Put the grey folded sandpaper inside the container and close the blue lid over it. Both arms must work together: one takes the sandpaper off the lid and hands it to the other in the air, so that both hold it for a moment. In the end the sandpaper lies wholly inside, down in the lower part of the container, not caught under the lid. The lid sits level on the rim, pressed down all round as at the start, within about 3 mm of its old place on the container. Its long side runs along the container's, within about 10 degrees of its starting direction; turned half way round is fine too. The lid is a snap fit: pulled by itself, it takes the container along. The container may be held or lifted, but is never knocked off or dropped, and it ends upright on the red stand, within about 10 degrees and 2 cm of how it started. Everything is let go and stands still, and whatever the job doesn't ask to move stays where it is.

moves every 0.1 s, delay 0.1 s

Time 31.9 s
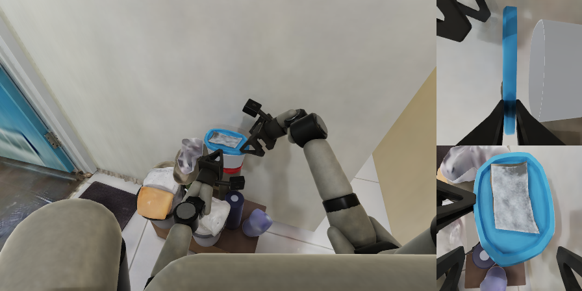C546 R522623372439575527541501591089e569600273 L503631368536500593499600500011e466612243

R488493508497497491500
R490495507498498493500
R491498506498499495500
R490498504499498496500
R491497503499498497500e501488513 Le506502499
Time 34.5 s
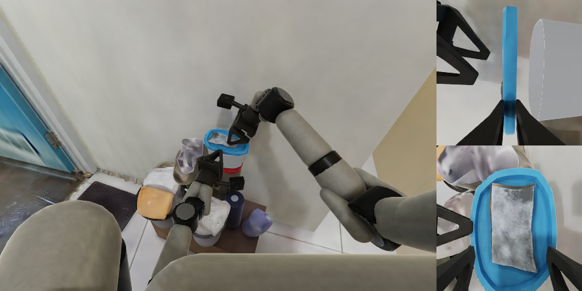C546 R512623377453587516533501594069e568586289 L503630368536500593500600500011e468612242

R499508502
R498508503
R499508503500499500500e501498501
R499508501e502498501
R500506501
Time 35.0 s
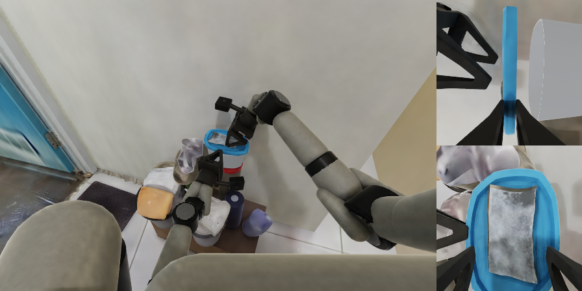C546 R511626377453587515533501595069e567586290 L503630368536500593500600500011e468612242

R500504502
R500505501
R500506500
R500506500
R500507500
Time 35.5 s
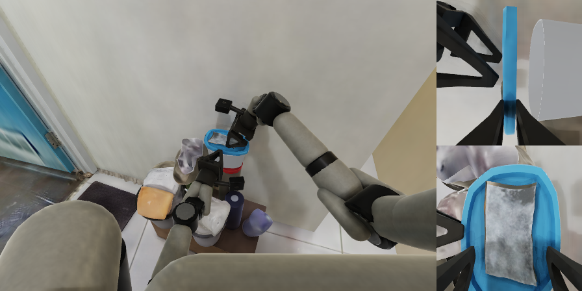C546 R511627378454587516532500595069e567586290 L503630368536500593500600500011e468612242

R500507500
R499507499
R499508499
R499506499
R500505499
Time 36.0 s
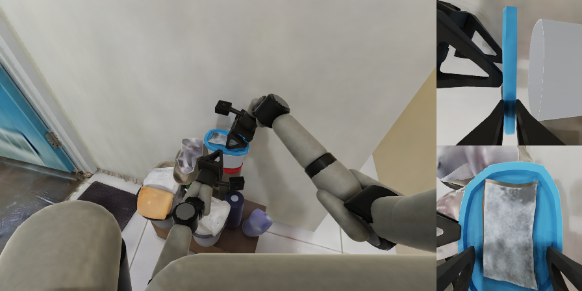C546 R511629378454587516532500595069e567586290 L503631368536500593499600500011e468612242

R500504499
R500504499
R500504499
R500504499
R500500500
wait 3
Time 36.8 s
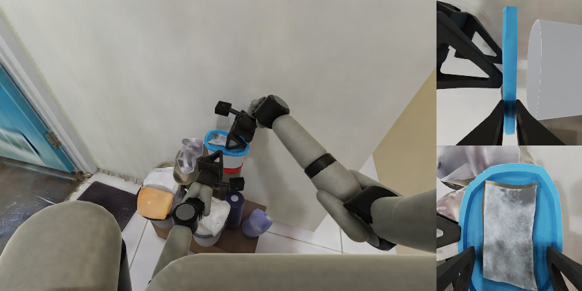C546 R511630378454587515532500595069e567587289 L503631368536500593500600500011e468612242

R500499501501500500495
R500499501501500500495
R500499501501500500490
R500499501501500500490
R500499501500500500490
R500500500500500500490
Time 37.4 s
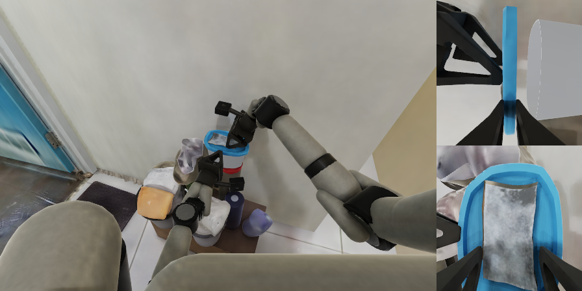C546 R511630378453587515532500595052e567587289 L503631368536500593500600500011e468612242

R500499500500500500490
R500499500500500500490
R501500500500500500490
R501500500500500500490
R500500500500500500490
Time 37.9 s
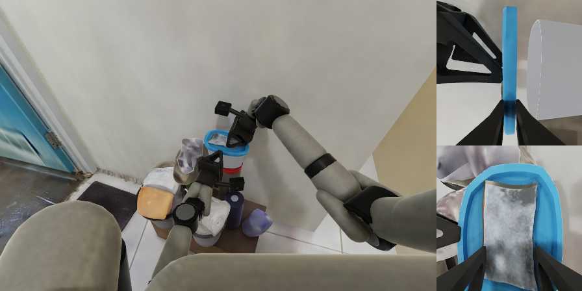C546 R511630378453587515532500595046e567587289 L503631368536500593500600500011e468612242

R500500500500500500495
R500500500500500500495
R500500500500500500495
R500500500500500500505
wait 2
R500495500
R500491500
R499481500 L501501503500499500490
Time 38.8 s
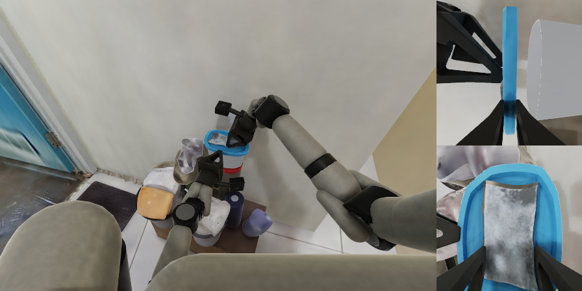C546 R510629378453587516532500595047e567586290 L503631368536500593500600500011e468612242

R500477499500499499500 L502502504500497500490
R500478501 L501502504500497500490
R499482500501498500500 L502505505500495500490
R499487498 L504508506499494500490
R500489498499498500500 L505507506499494500490
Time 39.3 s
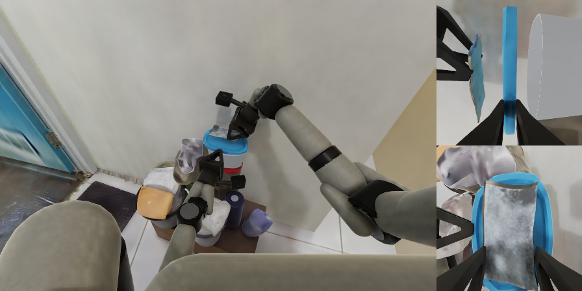C546 R511621378453587516532500595047e569584291 L503633370530500595500600500011e471612243

R499490499e506490506 L502504505500496500490
R499493500e506491505 L501506503
R500496501 L500507501
L500508501
L499508501
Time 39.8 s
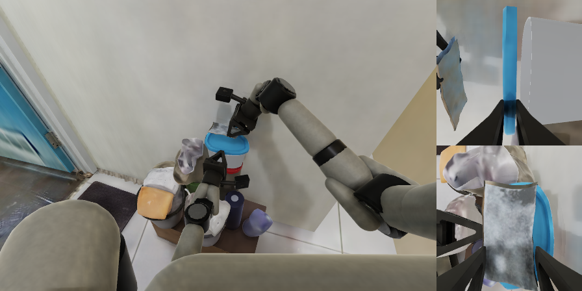C546 R511618378452586515530500595047e571582292 L505635371528500596500600500011e474612245

L499507501
L499503501
L499502501
L499502501
L498501501
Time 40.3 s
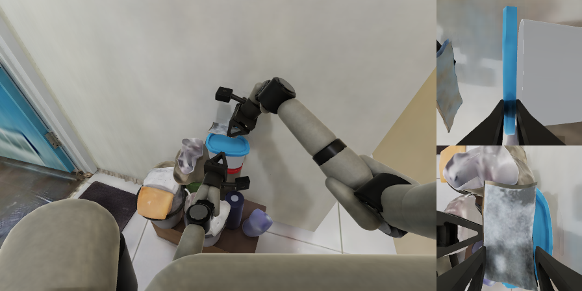C546 R511618378452587515530500595047e571581293 L505636371528500596500600500011e474612246

L498501501
hold
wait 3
L500501500500499500517
L500501500500499500517
L500500500500500500515
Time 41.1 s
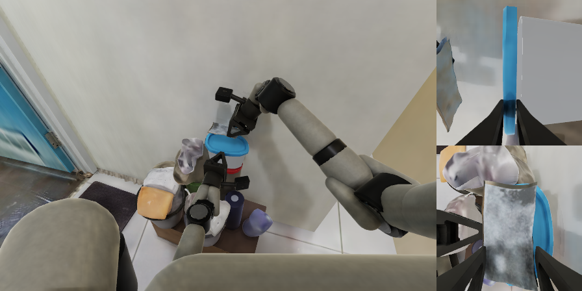C546 R511618378452587515530500595047e571581293 L505637371527500596500600500018e474612246

hold
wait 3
L500500498
L500500497
L497499489
L494497482
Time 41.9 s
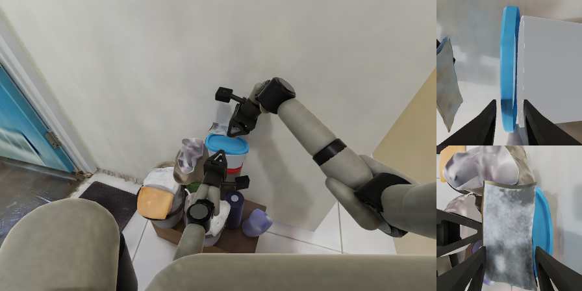C546 R511618378453587515530500595047e571581293 L504635371526498596500600502026e474612244

L493484483498501500500
L492471488497502500500
L493459498499503500500
L495460504500503500500
L499478512
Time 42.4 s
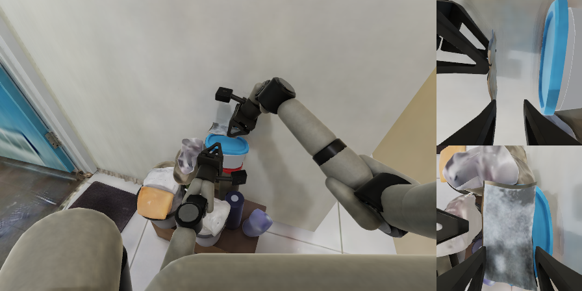C546 R511618378453587515530500595047e571581293 L501620367529500596499600501026e470612239

L502493516
L504499518
L504498515
L504498512
L503499510
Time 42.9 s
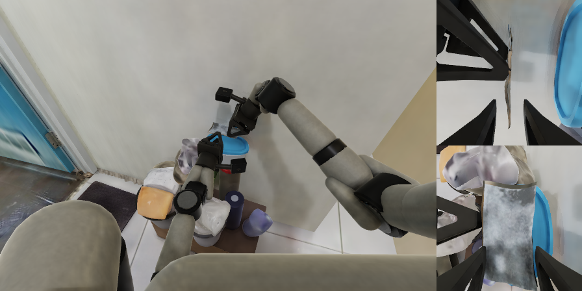C546 R511618378453587515530500595047e571581293 L502618374529500596499600501026e470612244

L503500508
L503500508
L502500508
L502500508
L502499506
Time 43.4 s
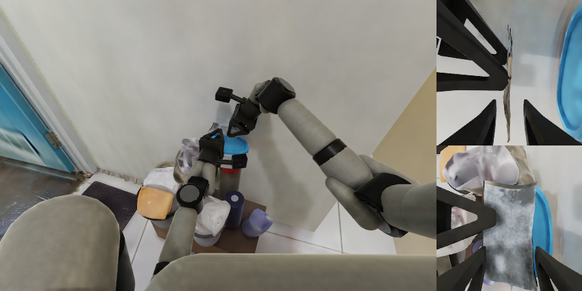C546 R511618378453587515530500595047e571581293 L503618378529500596499600500026e471612247

L501499503
hold
hold
hold
L500500500500500500473
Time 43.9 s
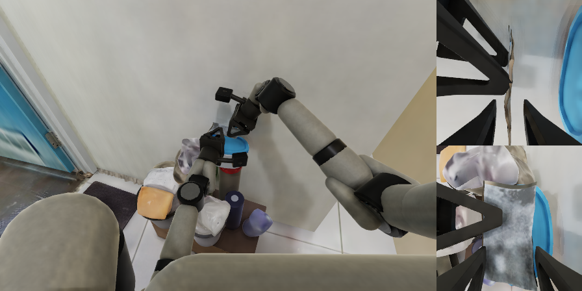C546 R511618378453587515530500595047e571581293 L503618379529500596499600500026e471611249

L500500500500500500473
L500500500500500500485
L500500500500500500494
L500500500500500500494
L500500500500500500494
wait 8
R500499500500500500517
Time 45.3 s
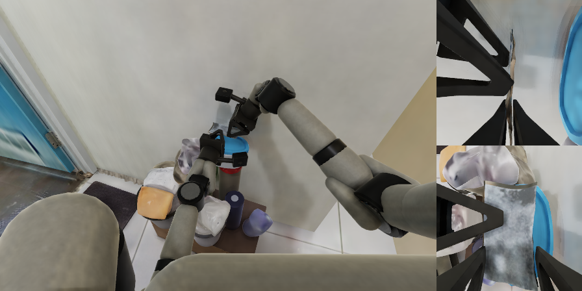C546 R511618378453587514530500595048e571581293 L503618379529500596499600500006e471611249

R500499500500500500517
R500499500500500500513
hold
hold
hold
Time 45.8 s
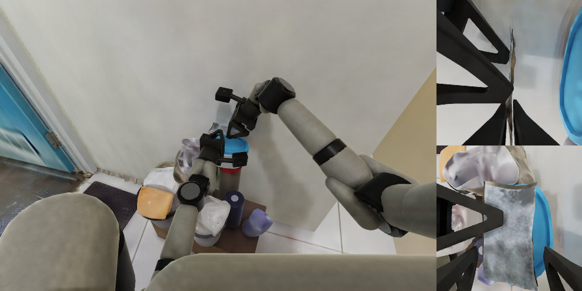C546 R511618378453587515530500595063e572581292 L503618379529500596499600500006e471611249

hold
R503497499
R507495498
R515490495502499500500
R520487493504498501500
R521495493510497502500
R519509490513496503500
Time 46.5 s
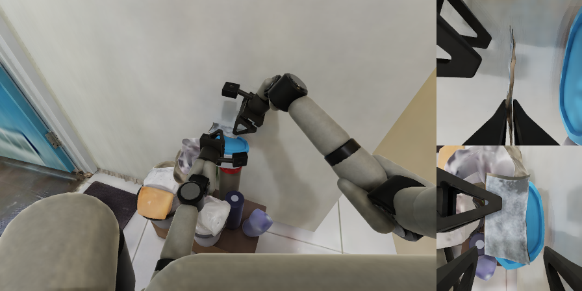C546 R518611378452585521528492596063e577583288 L503618379529500596499600500006e471611249

R515520487515495504500e522526463
R514521488515495504500e520524461
R515518490517495504500 L500500500497500501494
R513516490517494504500 L501500500495501501494
R512518488517494504500 L501498499491501503494
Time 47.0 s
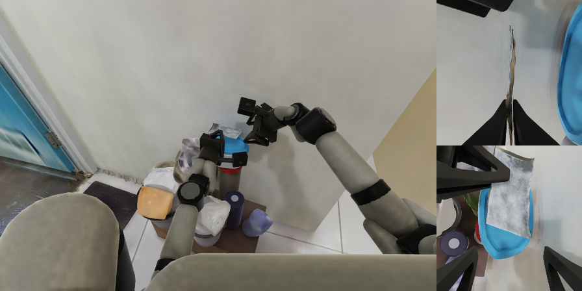C546 R524618374444572540519464591063e586593271 L503617379529504596498600497006e471611248

R512518489517495504500 L502499498487501504494
R512516489517495504500 L503497497485501504494
R512516489517495504500 L504499497483501504494
R512516489517495504500 L503500497483501505494
R514519489516495504500 L504498497483502505494
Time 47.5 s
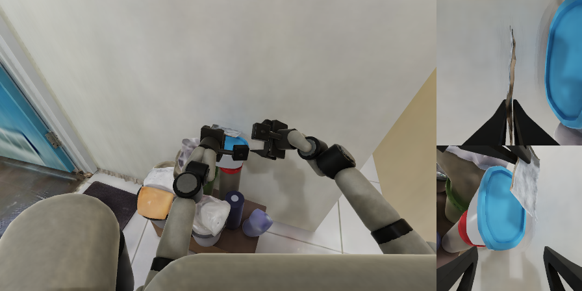C546 R530622370435552555514437576063e589598258 L503618378528532590488595470006e470611249

R512519490516495503500 L503496498484502504494
R510517492517497502500 L503493500484501504494
R504515494518500499500 L504494500484501505494
R500515495517502497500 L505493500484501504494
R495514496517502496500 L504491500485501504494
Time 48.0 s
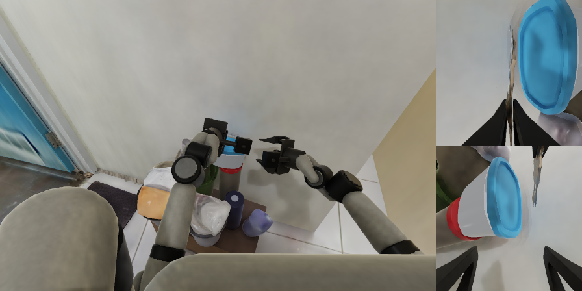C546 R534629367433533566511416553063e589601252 L503619377524561575478579443006e469610254

R493513497518503496500 L504491500484501504494
R490514495518503496500 L504491500485501504494e497492525
R490514494517503497500 L504491501486501504494e496490526
R493510495509501499500 L504495501491501502494
R494508496508501499500 L503497501495501501494
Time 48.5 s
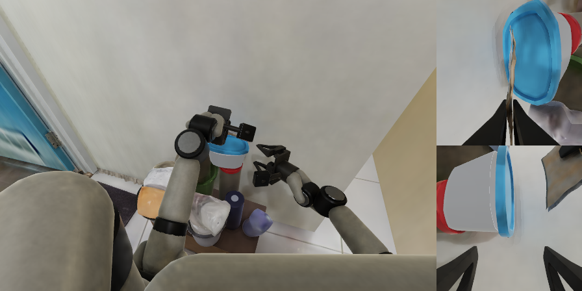C546 R532634367439517577506404526063e583604251 L504616377519579559472562426006e469607263

R494507497510502497500 L503498500496501500494
R493509496511502497500 L503500499495500500494
R494508497511502498500 L503497501
R495510497510502498500 L503497501
R493508498510502498500 L502499500
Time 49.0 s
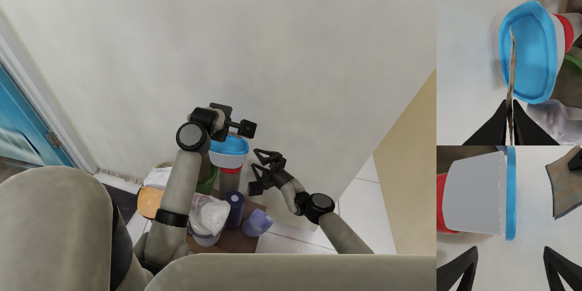C546 R530637366442506581500400507063e578606251 L504616377518582554472557423006e469606266

R494505499508501499500e482506500 L502499499e493498502
R496502499503500500500e487505499 L502499499e493498502
hold
R500502498
R500502498
